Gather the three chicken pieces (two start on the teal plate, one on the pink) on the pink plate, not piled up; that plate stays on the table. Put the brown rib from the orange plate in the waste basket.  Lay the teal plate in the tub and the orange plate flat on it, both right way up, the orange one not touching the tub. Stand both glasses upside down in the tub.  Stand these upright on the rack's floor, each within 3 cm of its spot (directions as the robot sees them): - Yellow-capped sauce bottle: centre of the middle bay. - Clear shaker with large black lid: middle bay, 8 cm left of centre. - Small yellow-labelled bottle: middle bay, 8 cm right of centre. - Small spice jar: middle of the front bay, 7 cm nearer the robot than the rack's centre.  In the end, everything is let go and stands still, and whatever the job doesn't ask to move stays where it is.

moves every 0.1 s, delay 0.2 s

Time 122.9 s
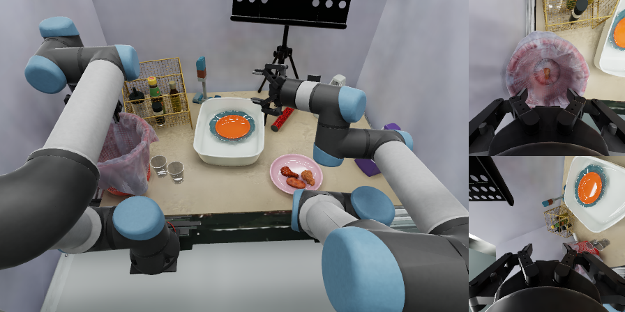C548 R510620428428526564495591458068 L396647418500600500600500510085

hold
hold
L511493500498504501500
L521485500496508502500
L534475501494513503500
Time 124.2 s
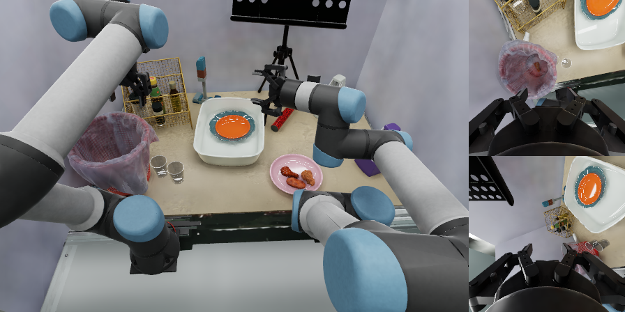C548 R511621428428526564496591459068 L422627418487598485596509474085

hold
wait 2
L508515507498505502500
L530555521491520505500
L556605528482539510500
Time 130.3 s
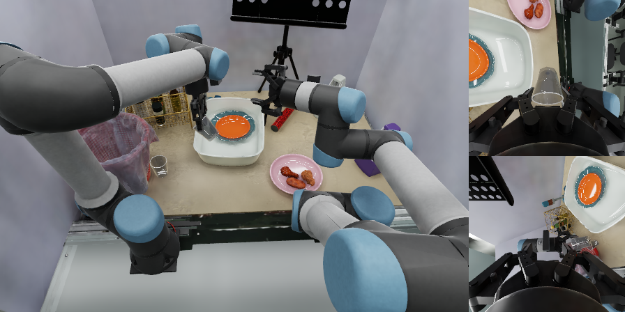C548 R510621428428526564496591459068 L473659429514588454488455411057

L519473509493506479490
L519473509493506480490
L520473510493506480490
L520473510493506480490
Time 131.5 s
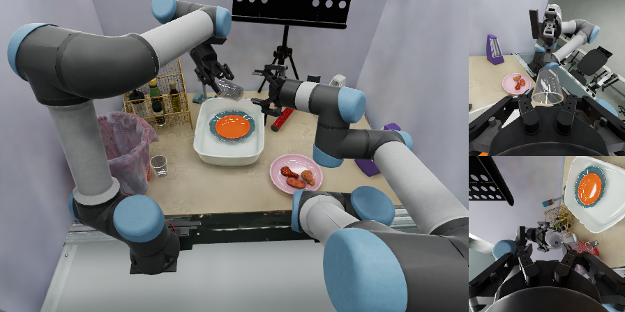C548 R510621428428526564496591459068 L494630439553542426436463433057

L504494503499501496490
hold
hold
hold
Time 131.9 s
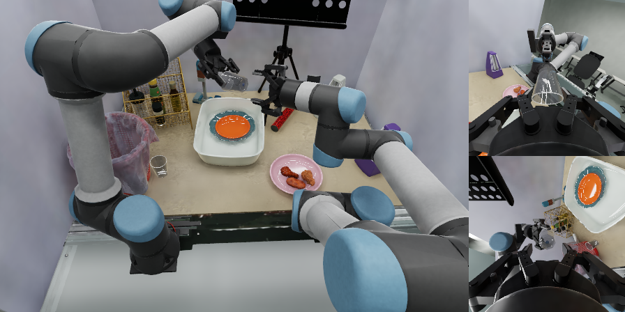C548 R510621428428526564496591459068 L496627440554535424431467436057

hold
R498500503
R492501510
R484503517
R478507522
R476508520
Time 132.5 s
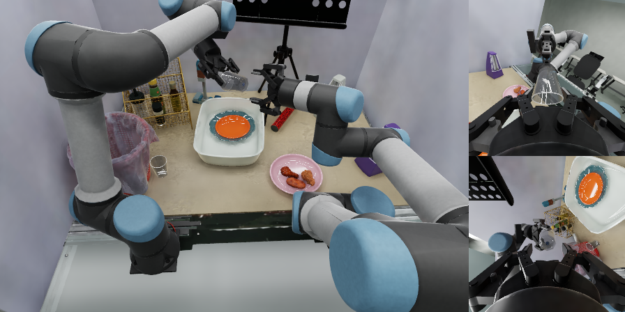C548 R508621431428526564496591459068 L496627440554535424431467436057

R481507515
R490503507
R498500503
hold
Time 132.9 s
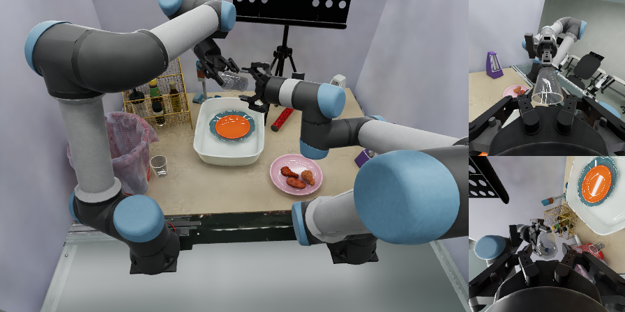C548 R501624436428526564496591458068 L496627440554535424431467436057

hold
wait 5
R500500500499500500460
R500501500499500500460
R500500500500500500460
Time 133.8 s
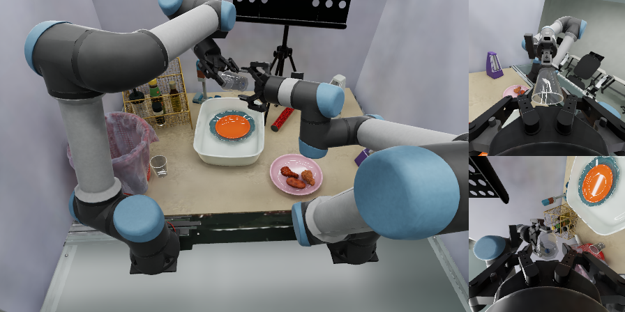C548 R501624436428526564496591458066 L496627440554535424431467436057

R500500500500500500460
R500500500500500500460
R500500500500500500460
R500500500500500500460
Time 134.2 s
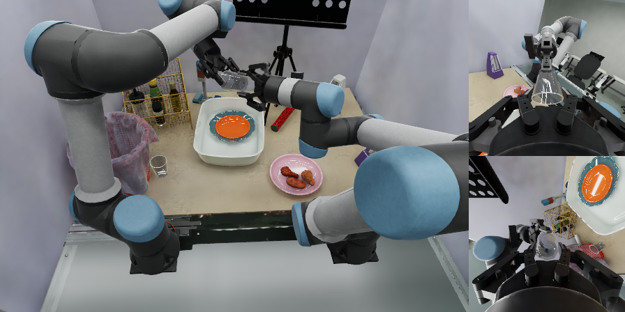C548 R501623436428526564496591458049 L496627440554535424431467435057

hold
hold
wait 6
L501501500500500500528
L501501500500500500528
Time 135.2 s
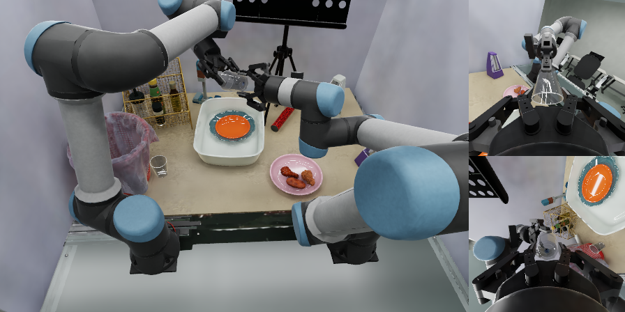C548 R501623436428526564496591458049 L496627440554535424431467435057

L500501500500500500528
L500501500500500500522
L500500500500500500509
hold
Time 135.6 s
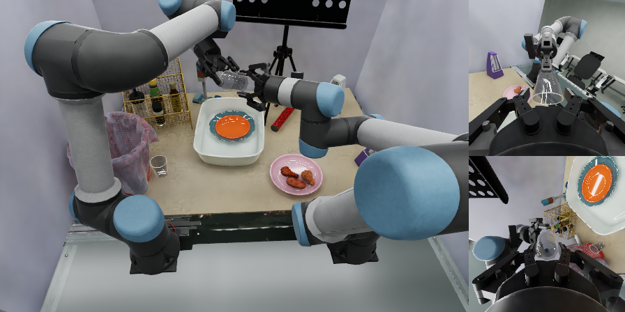C548 R501624436428526564496591458049 L496627440554535424431467435085

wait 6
L495493509
L491486518
L485477529
L482473534
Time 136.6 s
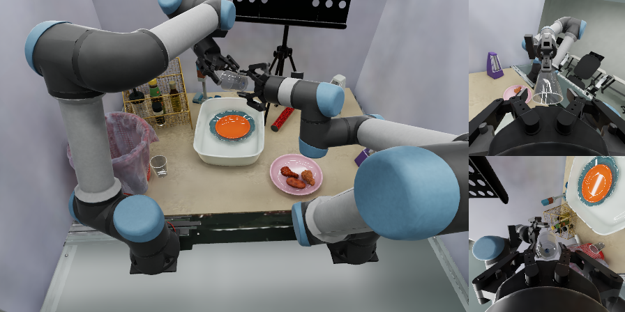C548 R501624436428526564496591458049 L495624443554536424431467435085

L481474534
L483478530
L490488517
L495496508
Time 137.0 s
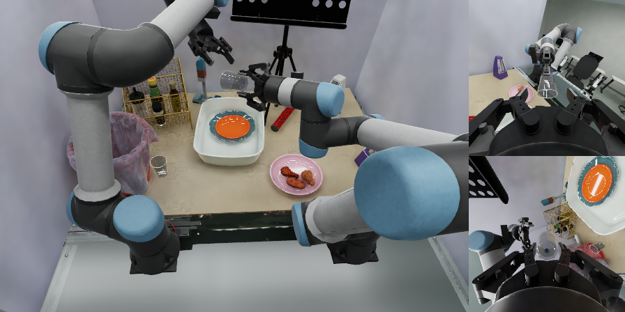C548 R501623436428526564496591458049 L489615454554536424431467435085

L499502501
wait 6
R500502502
R499507508496501499490
R498516516492502497490
R497525523487503494490
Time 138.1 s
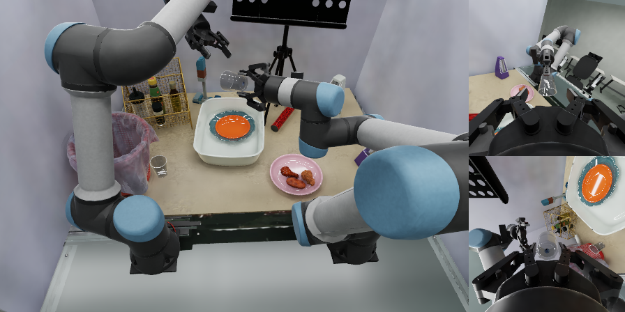C548 R501624437428527564496590457049 L488614456554536424431467435085

R496535527483503491490
R495543528480504489490
R495551526479504486490
R495557522478503483490
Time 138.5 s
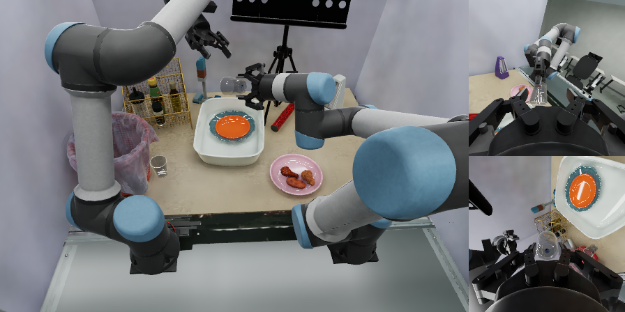C548 R500636446435547559502580440049 L488614456554536424431467435085

R495562517476502481490
R497564510476501479490
R499564503477500477490
R501561496478498476490
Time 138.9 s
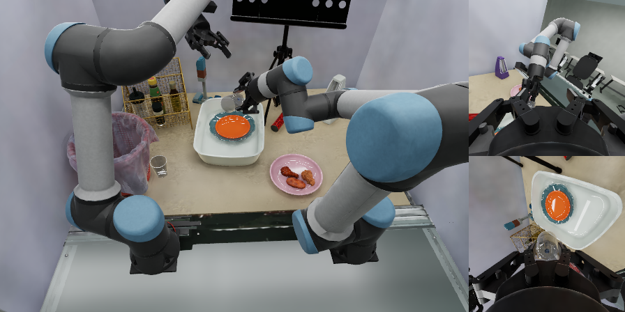C548 R499658453451576543515556419049 L488614456554536424431467435085

R503556492479497476490
R505549488481496477490
R507542486483495478490
R507534486486495481490
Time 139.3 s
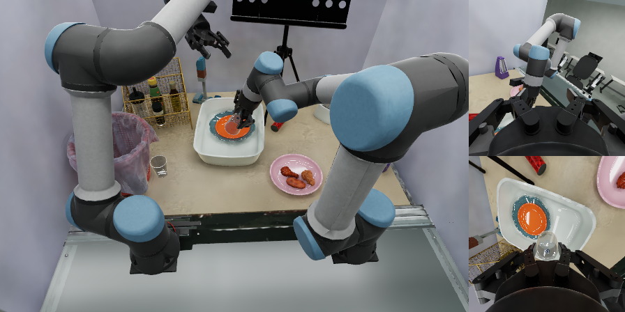C548 R500679451477595518530525408049 L488614456554536424431467435085

R507526488488495484490
R505518490492496488490
R503511494495497492490
R501505497498499496490
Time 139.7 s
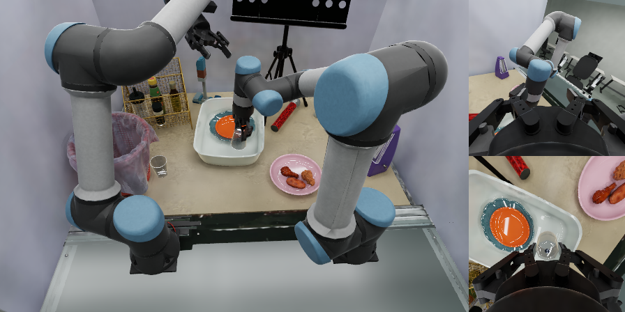C548 R503689446497600502539503408049 L488614456554536424431467435085

R500502500
hold
hold
hold
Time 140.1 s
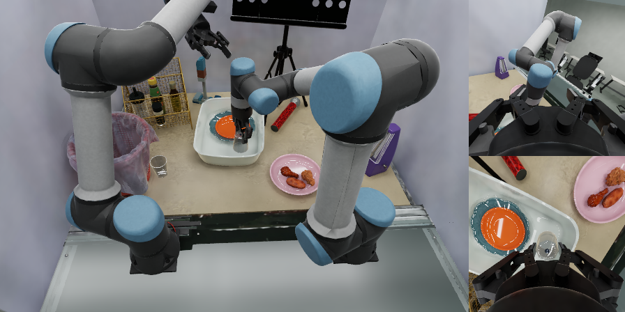C548 R503690446500600500539500408049 L488614456554536424431467435085

R499507500
R499513500
R500517499
R500518499
R500517499
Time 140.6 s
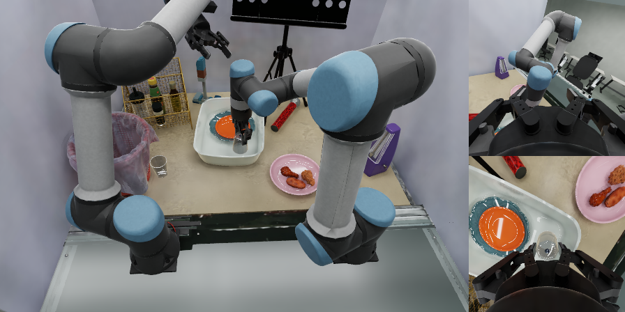C548 R503693446500600500539500408049 L488614456554535424431467435085

R500514499
R501511498
R501507498500499500517
R501505498500499500517
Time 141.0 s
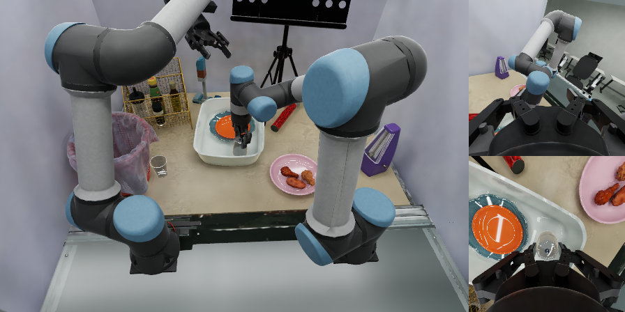C548 R503698446500600500539500408049 L488614456554535424431467435085

R501503498500500500517
R501502498499500500512
R501502499
R501502499
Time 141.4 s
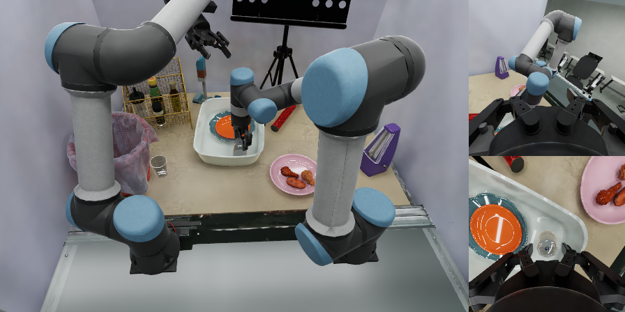C548 R503699446500600500540500408065 L488614456554535424431467435085

hold
hold
hold
hold
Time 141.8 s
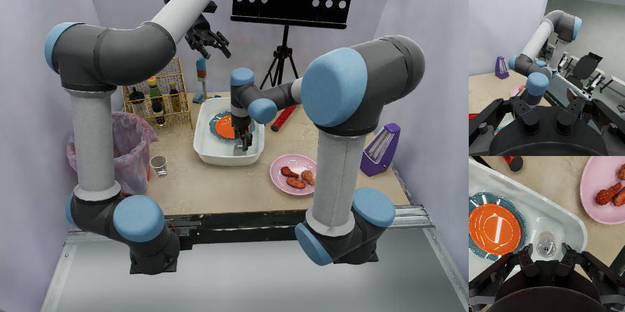C548 R503699446500600500540500408066 L488614456554535424431467435085

hold
R500485500
R500469500
R498455499506500506500
R496452498511499511500
R495453497515499515500
R495456498515498515500
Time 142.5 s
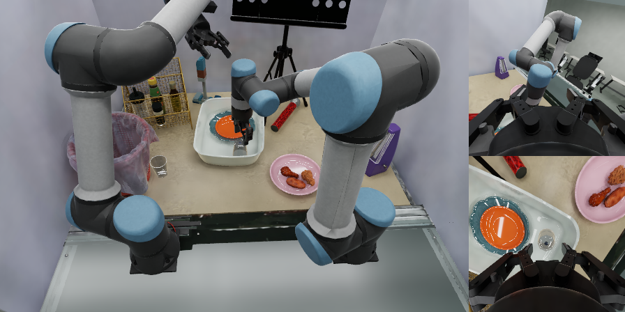C548 R503686445494600505540507409066 L488614456554535424431467435085

R496459497515498515500
R496459497515498515500
R496460496515499515500
R495459496515499516500
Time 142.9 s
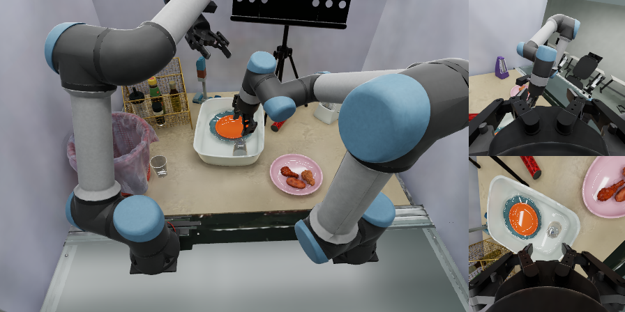C548 R501671444475594523538531413066 L488614456554535424431467435085

R496459496515498516500
R496459496515498515500
R496460496515498515500
R496460496515499515500
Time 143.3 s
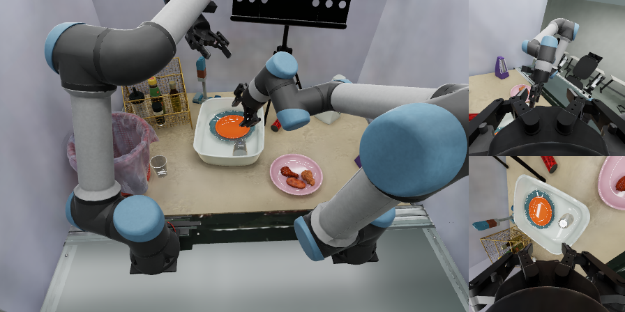C548 R499657442457581539531554422066 L488614456554535424431467435085

R496459496515498516500
R496459495515498515500
R497463496514498514500
R497466496513499513500
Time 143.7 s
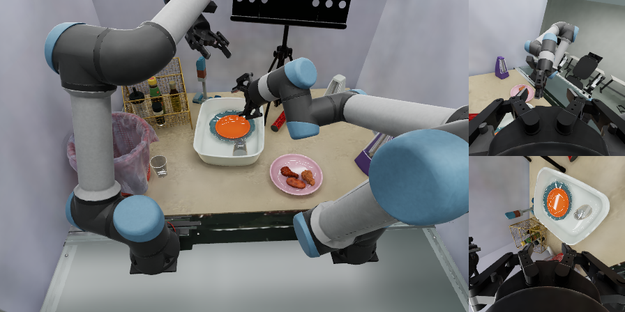C548 R498642441442563552521573434066 L488614456554535424431467435085

R499480498508500508500
R499491498503500503500
hold
hold
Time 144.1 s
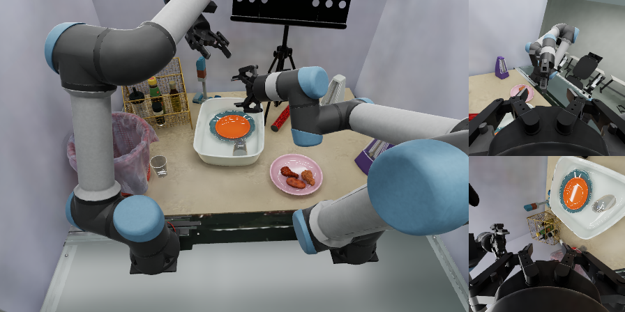C548 R497634440435550557512581443066 L488614456554535424431467435085

R500498499
R500498499
hold
hold
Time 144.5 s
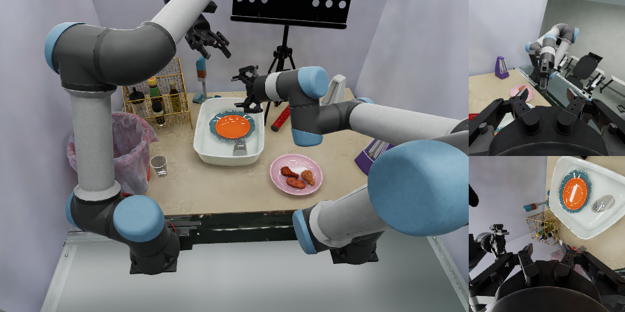C548 R497634440435550557512581443066 L488614456554535424431467435085

hold
L496490487
L492479474
L487467459
L486462453
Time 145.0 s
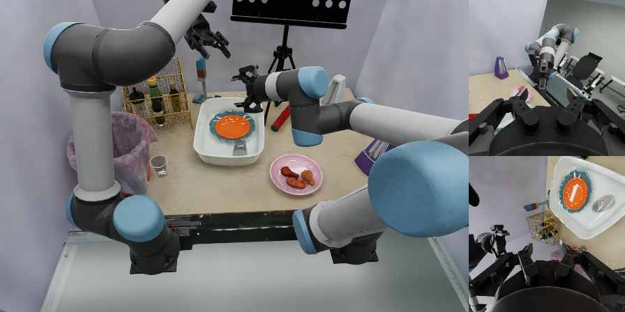C548 R497634440435550557512581443066 L486611452554535424431467436085

L485459449
L485459448
L486462452
L487466456
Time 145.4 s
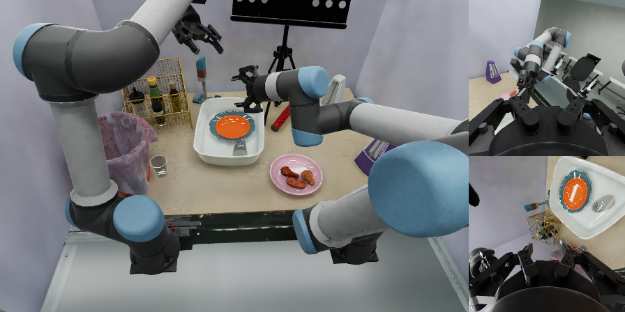C548 R497634440435550557512581443066 L481597435554535424431467436085

L493479474
L498491488
L501499499
hold
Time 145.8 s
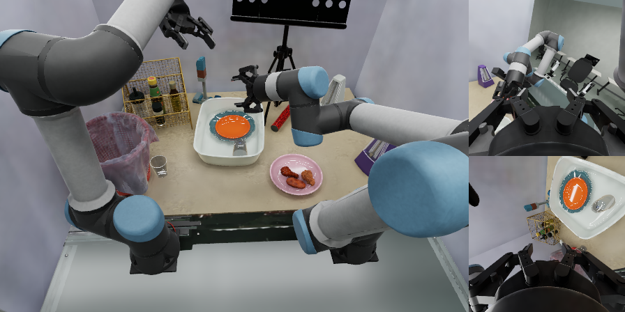C548 R497634440435550557513581443066 L477589424554535424431467435085

L501498499
L501498499
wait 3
L500501499500501501500
L498507497500502503500
L496515495499503507500
L494525494498504511500
L493533492498505514500
L491541490499507517500
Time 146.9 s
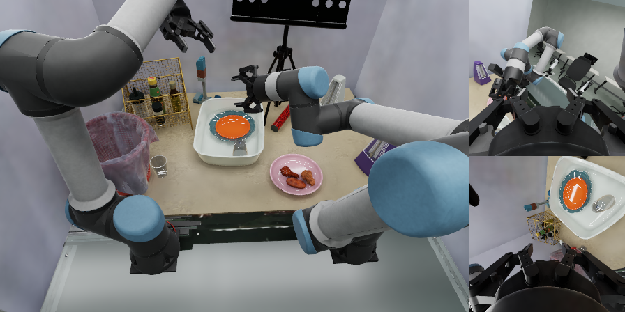C548 R497634440435550557513581443066 L476593423549538422432461438085

L488548489500507521500
L485554490501508524500
L482559490502507526500
L479562491504507528500
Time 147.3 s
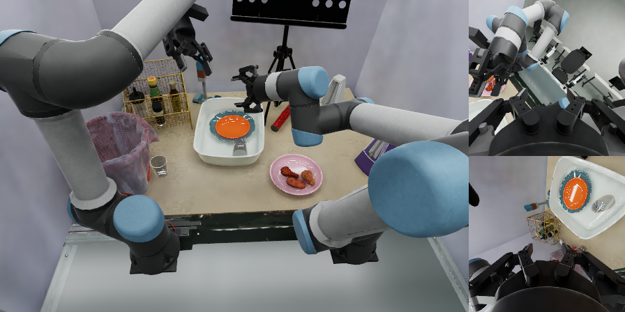C548 R497634440435550557513581443066 L472610419531548418439444444085

L477565492506505530500
L475567494509505531500
L474568496512504531500
L472568499515503531500
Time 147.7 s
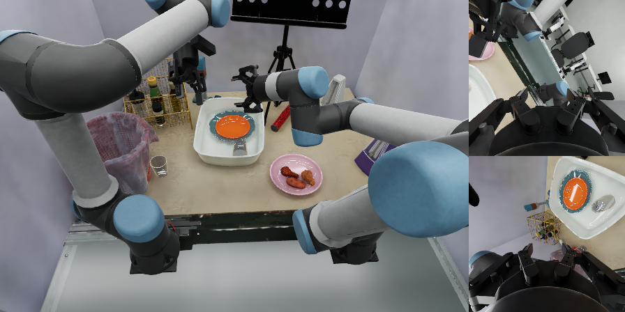C548 R497634440435550557513581443066 L464634416504561421459429443085

L471566501517501530500
L471564503519500529500
L471560505521499527500
L472556507523499525500
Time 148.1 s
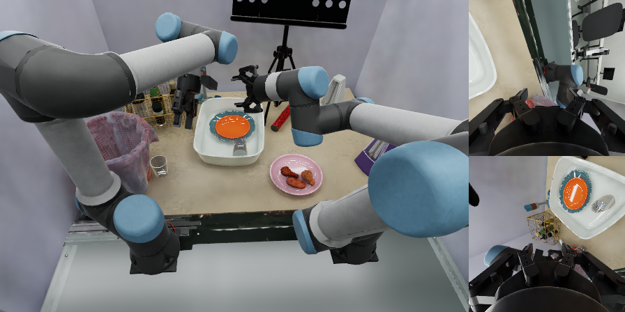C548 R497634440435550557513581443066 L454658417476572435485431429085

L473551508524498523500
L475546509525497520500
L476540510525497517500
L478535510524497514500
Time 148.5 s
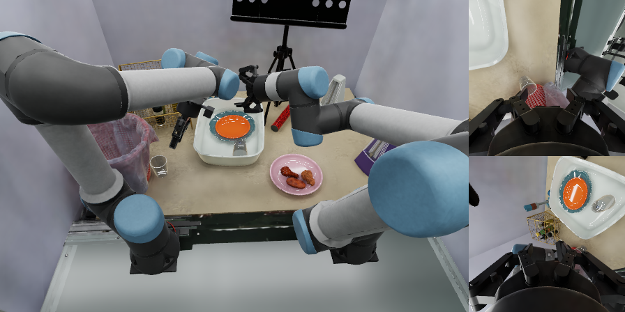C548 R497634440435550557513581443066 L444677420455578457505454411085

L480530509522497512500
L483525508520497510500
L486520507518497507500
L489515506515498505500
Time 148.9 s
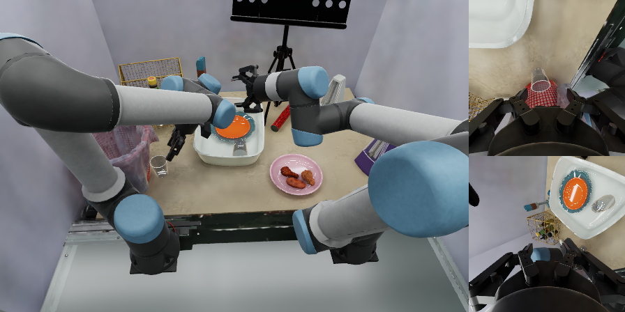C548 R497634440435550557513581443066 L437689423443580479514484402085

L491511504511498504500
L494506502506499503500
L497503500
hold
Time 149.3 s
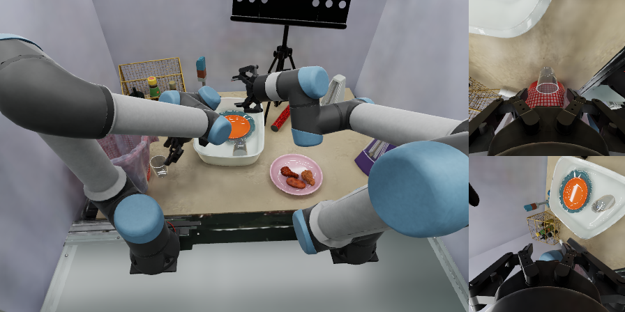C548 R497634440435550557513581443066 L434693425439579489517500401085

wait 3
L496505499
L493510499
L490513498
L490513498
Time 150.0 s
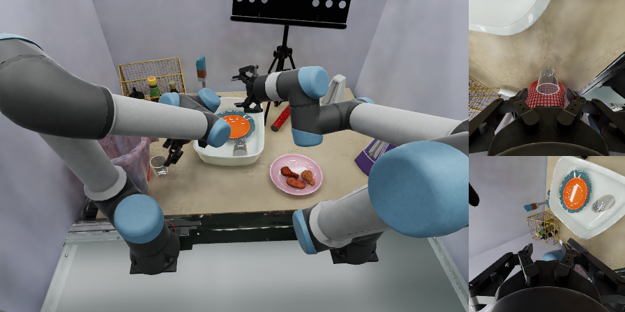C548 R497634440435550557513581443066 L432695425439579490517500401085

L489513497
L489513497
L489513497
L491510498
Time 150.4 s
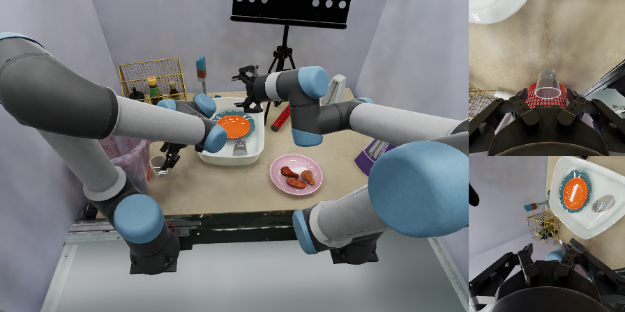C548 R497634440435550557513581443066 L429699424439579490517500401085

L493508499
L494507499
L495505499500500500482
L497502499500500500482
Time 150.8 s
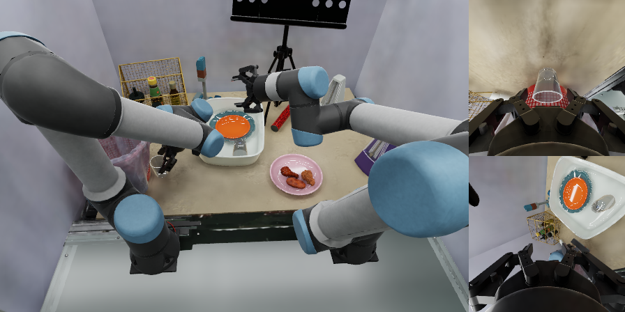C548 R497634440435550557513581443066 L427703423439579490517500401085

L499500500500500500483
hold
hold
hold
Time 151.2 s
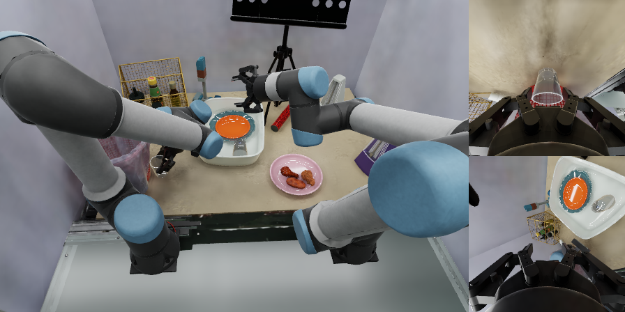C548 R497634440435550557513581443066 L426703423439579490516500401067

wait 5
L500499500500500500460
L500498500500500500460
L500496500500500500460
L500495500500500500460
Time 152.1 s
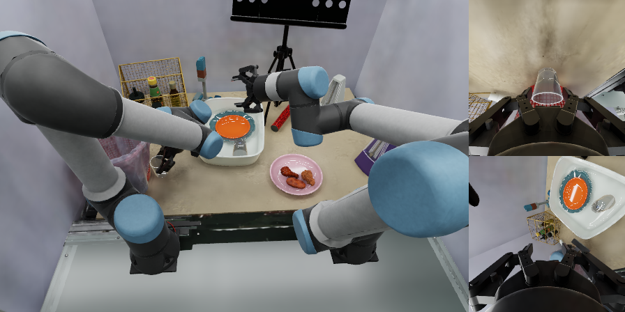C548 R497634440435550557513581443066 L426703423439579490516500401057

L511486495500500500460
L522479491500500500460
L536468486
L542464484500500499490
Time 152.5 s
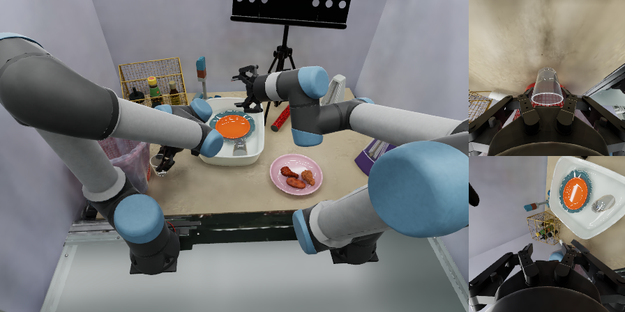C548 R497634440435550557513581443066 L429699421439578490517500401057

L541456494497501493490
L535452505495502487490
L529448516492503482490
L527448518492503482490
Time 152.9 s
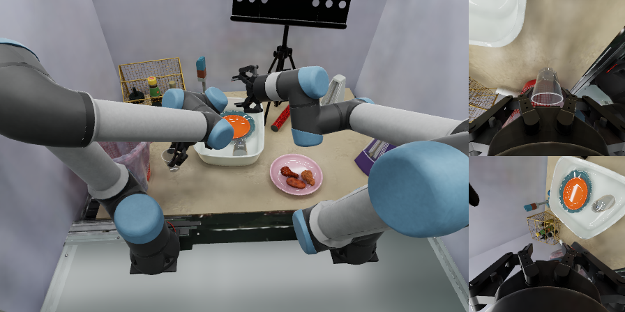C548 R497634440435550557513581443066 L443684419444582487515495401057

L525447521491503481490
L525447520491503481490
L525447520491503481490
L526448520491503481490
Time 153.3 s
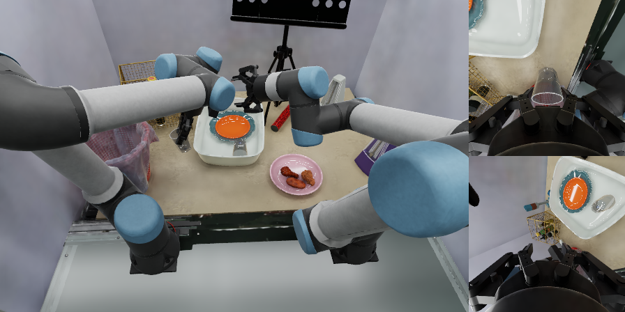C548 R497634440435550557513581443066 L452665426465591480509481402057

L523453518492503483490
L521457516492503484490
L512475509496502491490
L505489504498501496490
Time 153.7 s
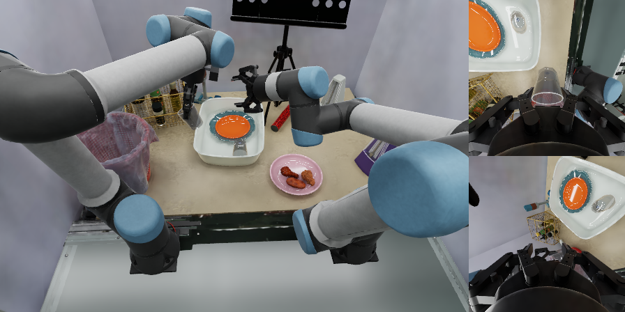C548 R497634440435550557513581443066 L461647433484594471499470405057

hold
hold
hold
hold
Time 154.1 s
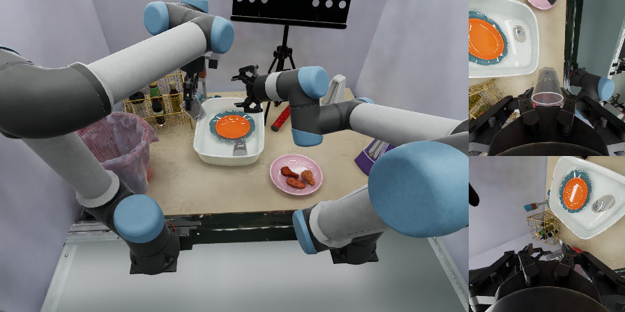C548 R497634440435550557513581443066 L462644434487594469497468405057

L501500499
L502501498497502499490
L503502496493504497490
L504503494489507495490
L505503493486508494490
L506503493484509492490
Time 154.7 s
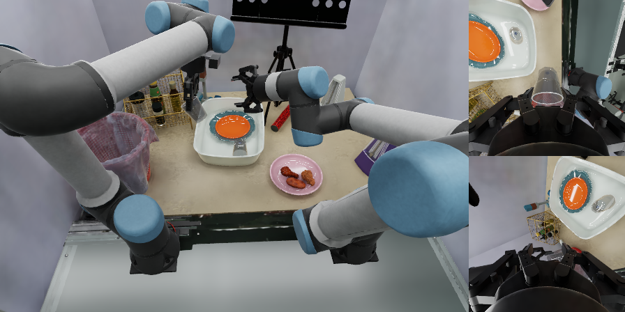C548 R497634440435550557513581443066 L463645433489592463492462408057

L507503493482509489490
L509502493480510486490
L511500494479509483490
L513499497478508481490
